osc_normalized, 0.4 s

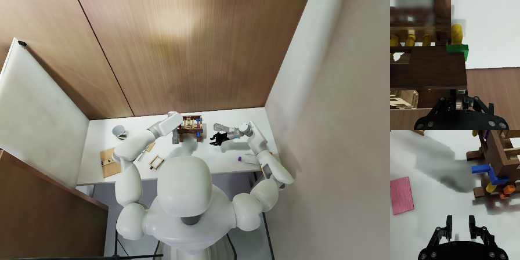R 502 -161 100, 13 75 -64, 99 -16 1, 27. L 641 69 141, 50 1 -86, 3 100 2, 9. Camera -136 -29 1298, 52 -2 -85, -7 -100 -3

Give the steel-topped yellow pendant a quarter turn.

[0.000, 0.000, 0.000, 0.000, 0.000, 0.000, 0.20, 0.005, 0.003, -0.009, -0.006, -0.004, -0.001, 0.32]
